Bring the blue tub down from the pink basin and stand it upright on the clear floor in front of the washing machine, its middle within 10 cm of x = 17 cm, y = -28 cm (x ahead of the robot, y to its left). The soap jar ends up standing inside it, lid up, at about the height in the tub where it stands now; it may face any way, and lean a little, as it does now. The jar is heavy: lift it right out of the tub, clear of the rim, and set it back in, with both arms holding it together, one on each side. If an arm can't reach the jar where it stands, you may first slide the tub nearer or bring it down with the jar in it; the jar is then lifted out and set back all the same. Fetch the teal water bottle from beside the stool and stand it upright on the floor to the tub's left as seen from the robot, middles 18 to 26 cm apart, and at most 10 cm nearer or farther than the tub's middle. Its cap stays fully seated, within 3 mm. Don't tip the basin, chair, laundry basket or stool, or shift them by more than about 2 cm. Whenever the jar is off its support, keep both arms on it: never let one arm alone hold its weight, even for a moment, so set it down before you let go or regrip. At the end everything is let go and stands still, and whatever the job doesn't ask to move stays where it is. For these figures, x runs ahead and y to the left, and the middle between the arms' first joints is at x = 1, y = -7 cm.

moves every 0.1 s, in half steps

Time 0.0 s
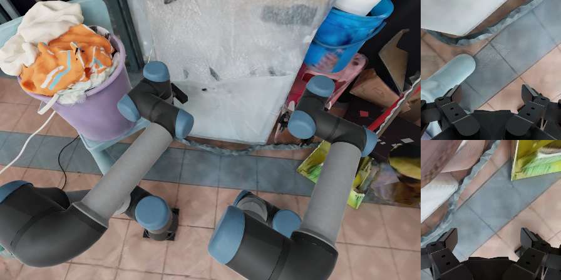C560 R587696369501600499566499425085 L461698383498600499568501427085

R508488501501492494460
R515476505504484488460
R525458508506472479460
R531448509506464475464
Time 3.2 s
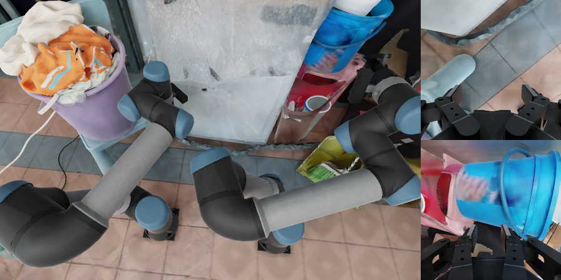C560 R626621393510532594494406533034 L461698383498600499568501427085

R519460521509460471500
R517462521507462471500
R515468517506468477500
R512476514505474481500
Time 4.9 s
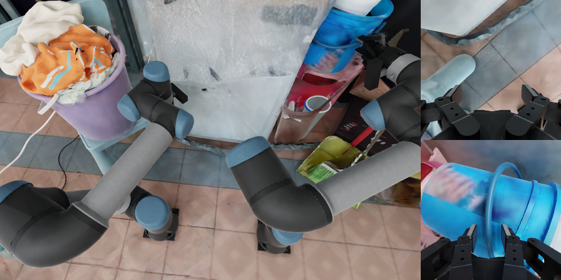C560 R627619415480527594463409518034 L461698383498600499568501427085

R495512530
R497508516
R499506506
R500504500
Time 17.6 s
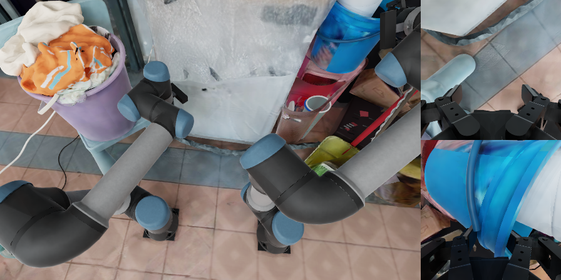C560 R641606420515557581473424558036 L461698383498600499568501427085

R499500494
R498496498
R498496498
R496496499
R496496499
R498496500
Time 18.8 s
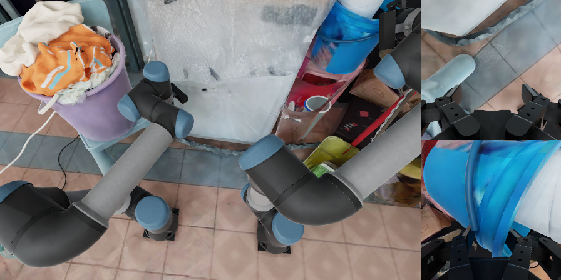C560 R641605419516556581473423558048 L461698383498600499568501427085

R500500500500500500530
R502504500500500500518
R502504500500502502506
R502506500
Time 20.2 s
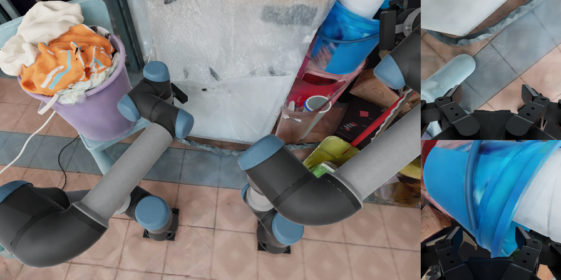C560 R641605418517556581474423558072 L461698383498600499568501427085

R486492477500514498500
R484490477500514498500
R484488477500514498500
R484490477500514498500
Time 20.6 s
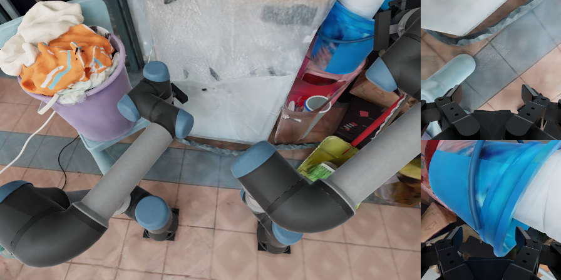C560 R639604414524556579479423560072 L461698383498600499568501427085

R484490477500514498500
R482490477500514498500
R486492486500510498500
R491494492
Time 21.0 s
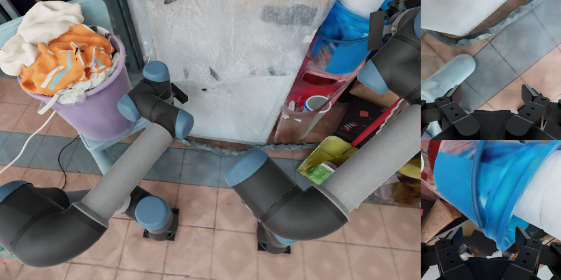C560 R636603411531556577483423562072 L461698383498600499568501427085

R496496499
R498496500
R498496500
R498496500
hold
R500506512500504500500
R502514525498508500500
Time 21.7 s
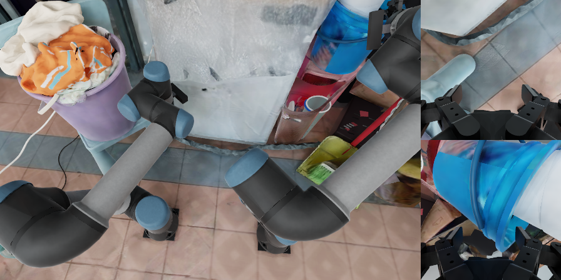C560 R636603412532556577484423562072 L461698383498600499568501427085

R505520533498508500500
R507520530498506500500
R510518526
R511518522
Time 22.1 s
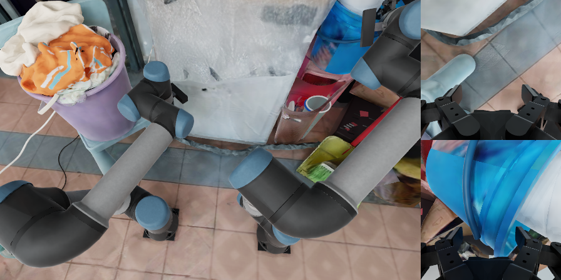C560 R637606417535556575486424563072 L461698383498600499568501427085

R508512515
R503508507
R502506502
R502504500
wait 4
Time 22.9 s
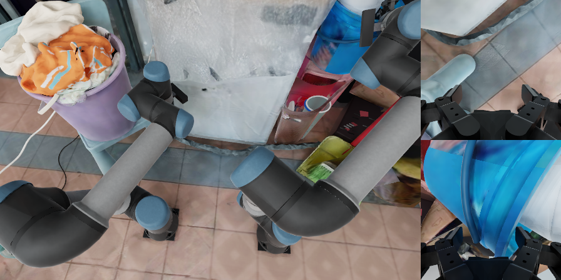C560 R638607418535556575486424563072 L461698383498600499568501427085

R500504500500500500460
R500504500500500500460
R500504500500500500460
R500500500500500500460
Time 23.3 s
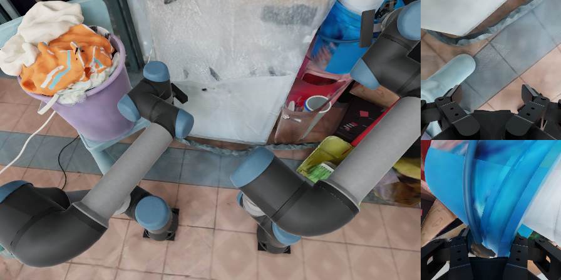C560 R638608418535556575486424564038 L461698383498600499568501427085

R500500500500500500460
R498494500502500500468
R498492500502500498476
R498492500502500498477
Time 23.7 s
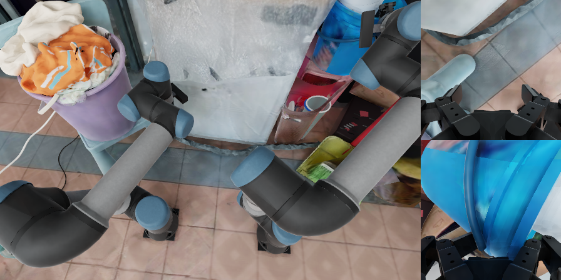C560 R638609419535557575487424564023 L461698383498600499568501427085

R498484500502500498477
R498476500502500500477
R498468500
R498466500
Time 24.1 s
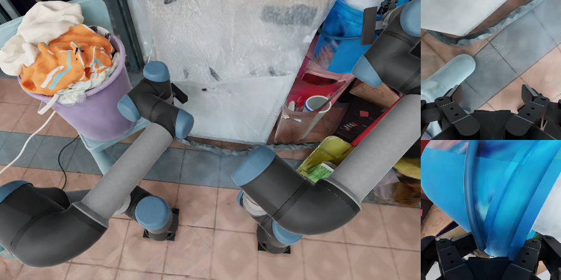C560 R638606419534557575487424564023 L461698383498600499568501427085

R498464500
R498464500
R498474500
R498484500
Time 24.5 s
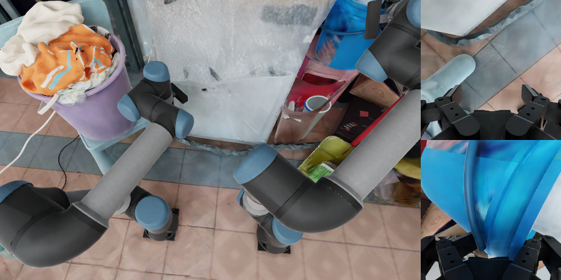C560 R638602419534557575487424564023 L461698383498600499568501427085

R498490500
R498490500
R498490500
R500494500
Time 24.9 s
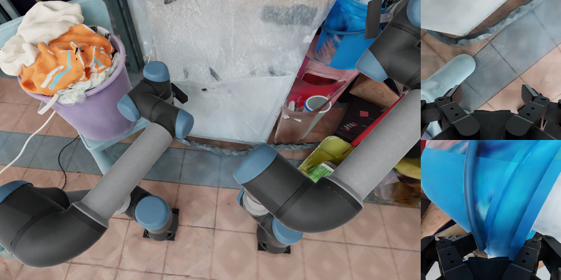C560 R638601419534556575487424563023 L461698383498600499568501427085

R500494500
R500496500
hold
hold
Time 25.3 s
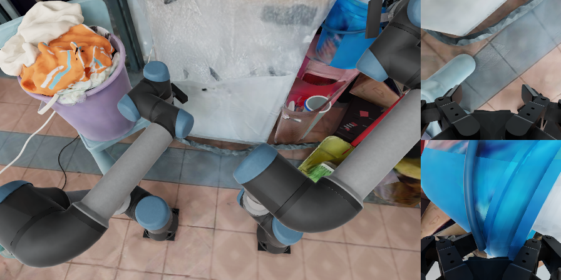C560 R638601418535556575487424563023 L461698383498600499568501427085

hold
R495498479 L499498494
R493496456502496502490 L498496486500500498500
R490494438501494504490 L493492468501502494500
R489494435503494505490 L491490454499502492500
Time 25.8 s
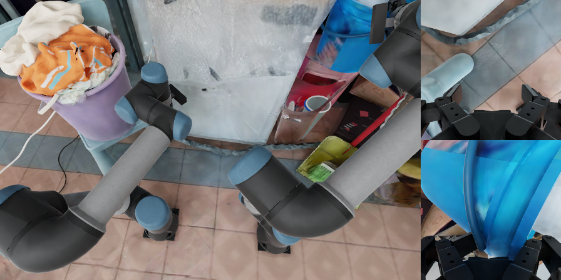C560 R637600411532556577486423562023 L461697380501600500568499427085

R486494437 L481488432500502490500
R486496437503498505490 L475490419500500490500
R482498438501502504490 L465496409500498490500
R480500438503506505490 L458500412497494491500
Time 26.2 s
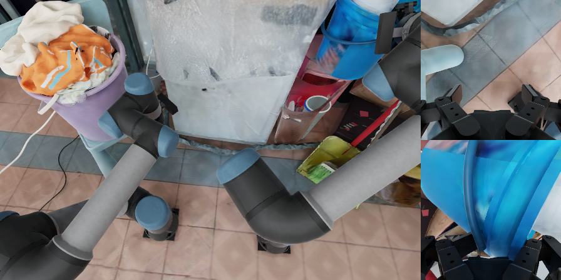C560 R635598400531555578488421560023 L456695365507600500568495427085

R474502439502512502490 L449508414497490495500
R470504438502516502490 L446514420498488498500
R464506439500520502490 L442524423498484502500
R464506439500524502490 L437526429497482504500
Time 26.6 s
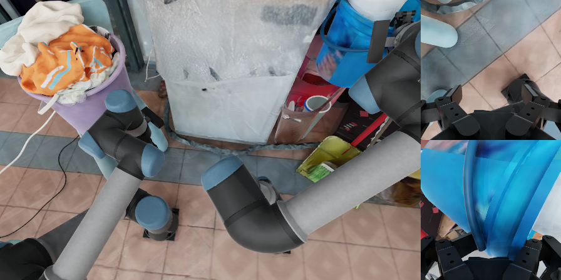C560 R629598389539554575495420560023 L446697351508600499574493433085

R463506445500528502490 L430530434495478507500
R464508451500528502490 L427532437496476510500
R463510457500528502490 L425536439496472512500
R465510458500528502490 L424538443496470513500
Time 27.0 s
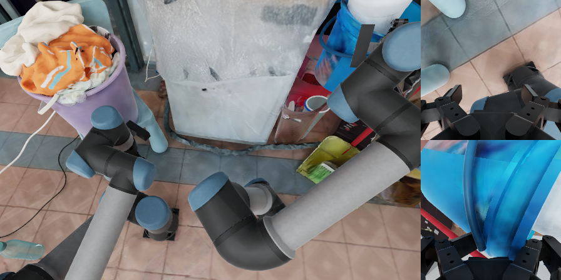C560 R622598380551554567506420560023 L433703340502600498583497445085

R464508460500528502490 L422536444495468517500
R466506458500528500490 L422536446495468519500
R465506458498526500490 L419532448494468521500
R465506456498528500490 L419532448492468521500
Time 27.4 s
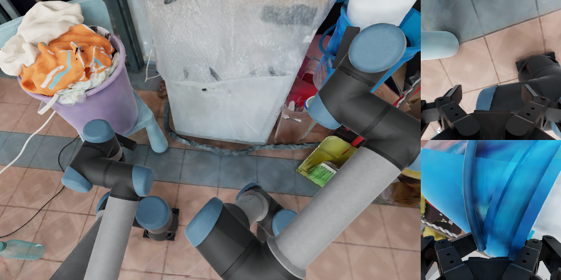C560 R616599372562555557517420558023 L419709330491599494593506463085

R463508455498528500490 L419526448492468523500
R463506453500528500490 L421526448492466523500
R460508449500528500490 L421522448492466523500
R459508444500528500490 L421522448492468523500
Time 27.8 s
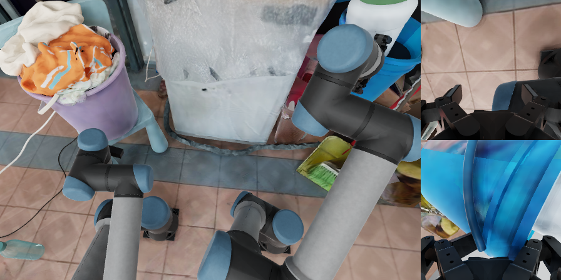C560 R609601363570555545527421555023 L405713321479597486597518482085

R454510436500530498490 L423518451492468521500
R453512429500530498490 L425518451492468521500
R449522431500526498490 L429516452492468521500
R448528435498522498490 L431516452494470521500
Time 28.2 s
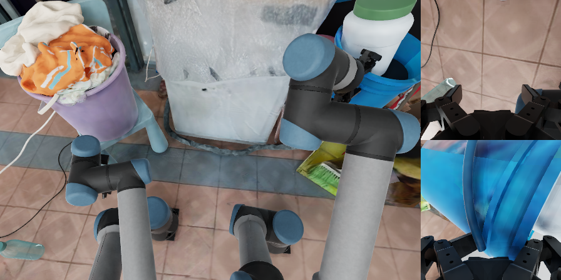C560 R599604352577555532536421549023 L391716313470592477595531500085

R442542444498516498490 L433516452497470518500
R442550450500512498490 L433516452497470516500
R436562459500508498490 L437518453499470516500
R433570462500506498490 L439520455499472516500
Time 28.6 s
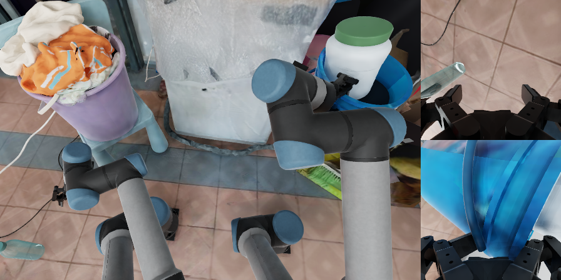C560 R587614343579556527540421546024 L379718305465589470589542518085

R430576468 L442522456504472515500
R430574472 L442522456506470513500
R429576476 L447524455510470514500
R429576476499502496490 L448524457510470514500
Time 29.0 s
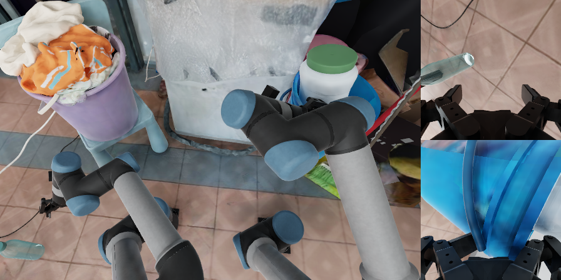C560 R574629337579556526541421545024 L369722297462587468580548536085

R433582477 L452526458512472514500
R437586479 L454526460514472514500
R446594483499500494490 L456526458517472517500
R452598486499502494490 L458524461519472517500
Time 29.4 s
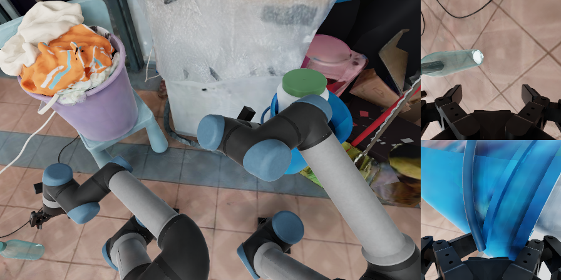C560 R563645332579556524542421544024 L360726290459586469567551554085

R464604488497504495490 L460522461523472518500
R471606491 L462522463525472518500
R483610495497502495490 L465520464527472521500
R488612498499502494490 L467518464527472521500
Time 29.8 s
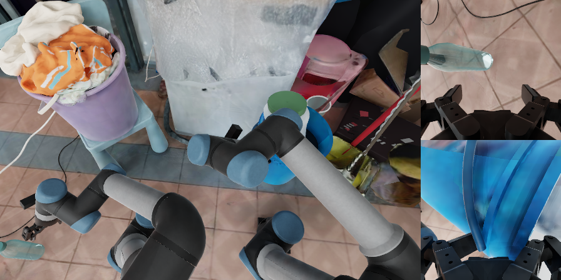C560 R557664331580556521544421544024 L353729284452585476549548572085

R492612501499504494490 L469512466531474523500
R492612499499504496490 L469508466533474524500
R492612499499504496490 L473502467534476526500
R494612497499504496490 L475500467532476528500
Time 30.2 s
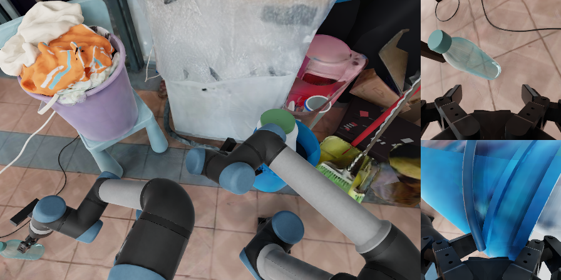C560 R555685330581556518545421541024 L347730278442580485529538588085

R494612499497504493490 L481494470534478530500
R496612497497502495490 L482488473534480530500
R496604497497502495490 L488480474535482530500
R498596498499502496490 L492476474535484530500
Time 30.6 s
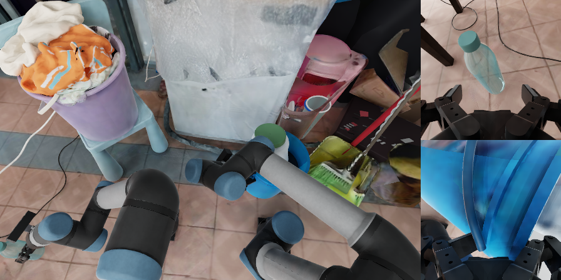C560 R553704330581556516547421540024 L343726273429570493512522597085

R498580498499502494490 L498474477534486530500
R498572498499502494490 L501474482530488527500
R503540496 L504476487525492522500
R505518497497498495490 L506480489519494517500
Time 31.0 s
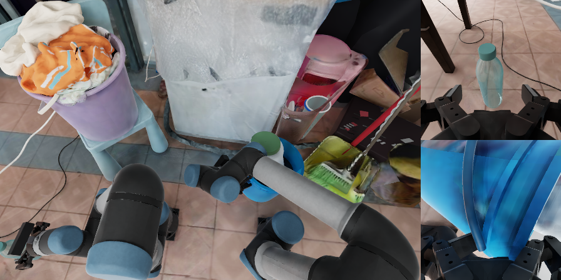C560 R552715330582556514547421539024 L343721270418557500503505600085

R509500497497496495490 L505486493512496512500
R506502499497498495490 L505492495509498508500
R508500499 L505498497
R506500499 L502502498
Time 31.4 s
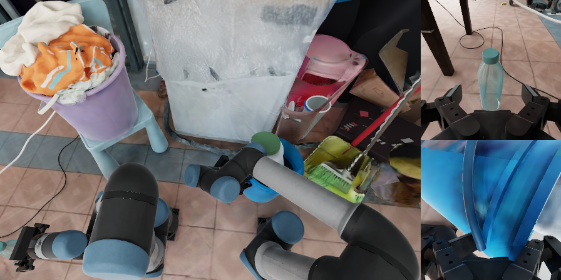C560 R552715330582555514547421540024 L344719269415553502502500600085

R506498499
hold
hold
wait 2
R499516504501500496490 L488520498
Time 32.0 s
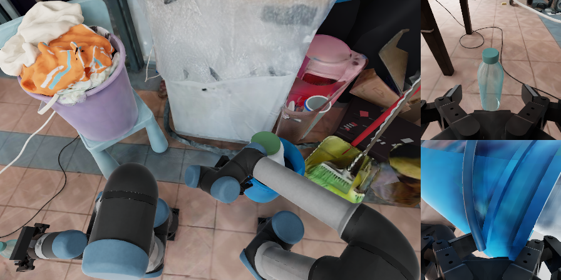C560 R553715330583554514545420540024 L343720270415553502502500600085

R499532508503500492490 L474540498
R498538510503500492490 L456562499
R499532508503500494490 L445566499
R497524504 L437562500
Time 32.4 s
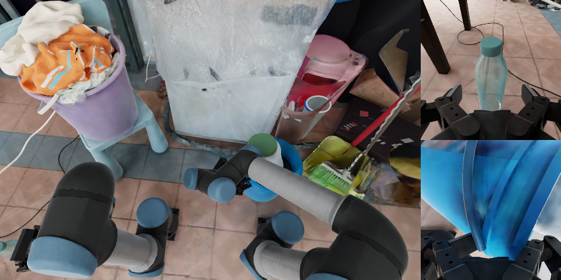C560 R553721331585551515542418539024 L336731269415553502502500600085

R498522500 L433554499
R500518500 L437542500
R500516500 L443536499
R500510500 L456524499
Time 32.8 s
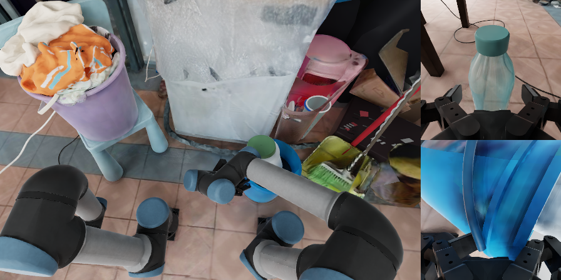C560 R553724331585550515542418539024 L325739269415553502502500600085

R498504498 L464518500
L480508499
L490502498
L498498500
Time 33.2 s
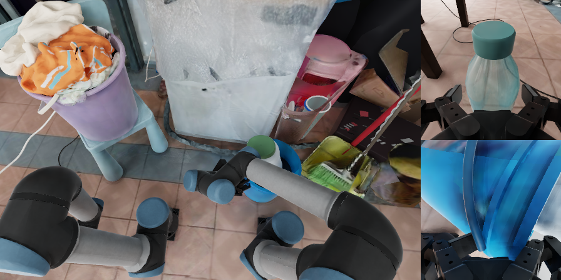C560 R553724331585550515542418538024 L322741269415553502502500600085

hold
hold
R500502498498500500540 L498498500500500500460
R500502498498500500540 L498498500500500500460
R500502498500500500540 L498498500500500500460
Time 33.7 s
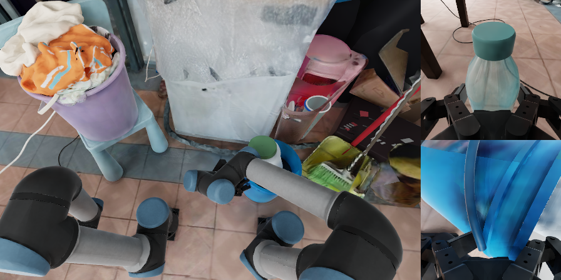C560 R552724331585550515542418539037 L322740269416553502502500600065

R500502498500500500540 L500498500500500502460
R500502500500500500529 L500500500500500502460
R500502500498500500517 L500500500500500500460
R500500500500500500505 L500502500500500498460
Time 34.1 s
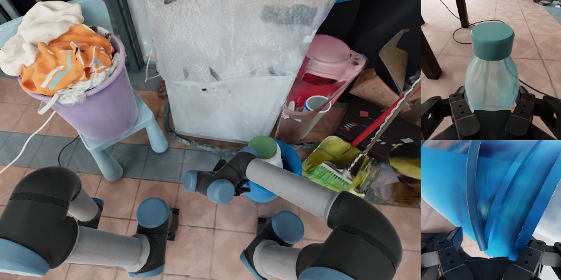C560 R552724331585550515542418539072 L322740269415553502502500600060

hold
hold
hold
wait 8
R479488494 L504484501
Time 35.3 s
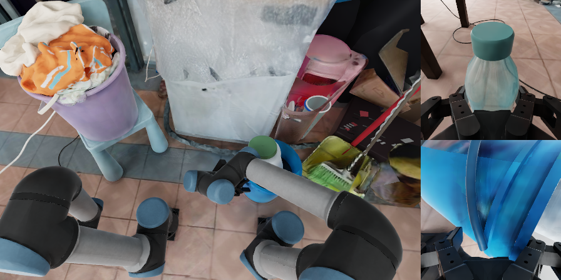C560 R552724331585550515542418539072 L322740269415553502502500600060

R457474491 L506466501
R437464489 L510452502
R435462489 L510452502
R435464489 L510454502
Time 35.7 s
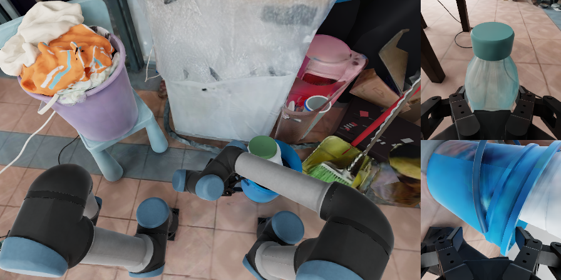C560 R542718329585550515542418539072 L323733269415553502502500600060

R437464489 L510454502
R461478493 L508470501
R482490497 L504486501
hold
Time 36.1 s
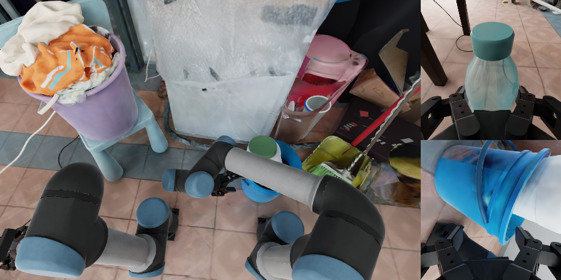C560 R536714328585550515542418539072 L324728269415553502502500600060

hold
hold
R505472495493498507513 L503504507499500496490
R512446492487496514513 L506506511497498491490
R518420487480494521513 L514510525495498483490
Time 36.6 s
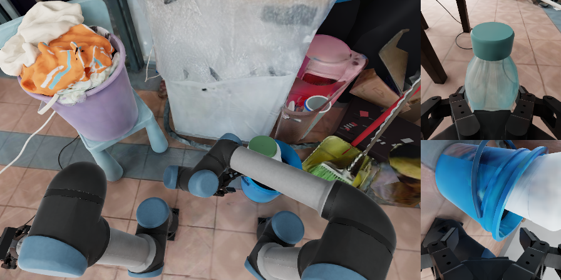C560 R537709327582555514545422544084 L325729270417556500501501600060

R521414485480492523500 L523512534494498475490
R521408483478492525500 L534508548493500470490
R521410485480492525500 L544502554491500470490
R522416489480492523500 L553490562488504476490
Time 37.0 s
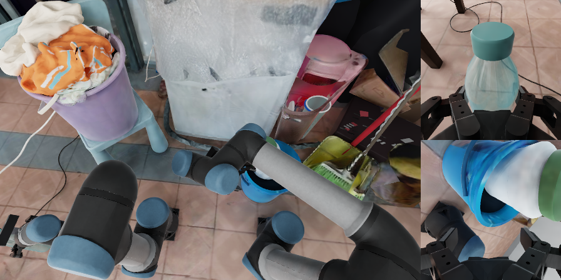C560 R541693324572569509553436556085 L331730279429570497501506600060

R523422494480492523500 L557482562487506480490
R524434500480490523500 L558472563486510486490
R525442506482488525500 L558468563488510488490
R526454513484484526500 L560460565491514494490
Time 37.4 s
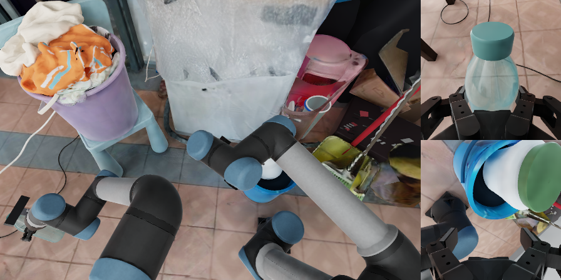C560 R545681324561579505557452567085 L342725290436576495507513599060

R526458514484484524500 L562456565494518499490
R525468520484484524500 L564454565497524504490
R526474525484484524500 L566456568499526504490
R525482531486482524500 L570458568503530505490
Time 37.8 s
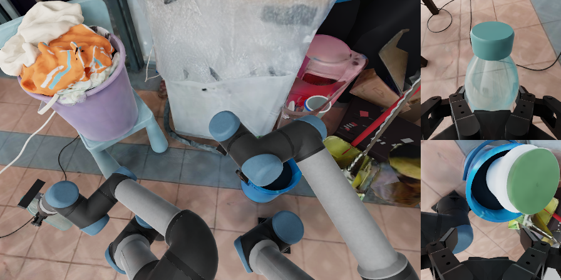C560 R550676328547588502556468577085 L353716302434575503521515597060

R527486531488480522500 L572458569505532507490
R527492533488480522500 L574462567507538505490
R527494535488480522500 L576466569509542506490
R526498537486480522500 L582474568512548504490
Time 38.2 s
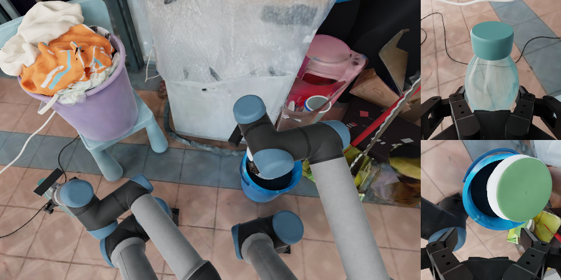C560 R554674334534594500549483586085 L367709314435573522544511589060

R526498537488480522500 L588478569512552504490
R527498535488480522500 L592486566510556502490
R527496535488480524500 L595490564508560499490
R526494537488480522500 L602496560506564499490
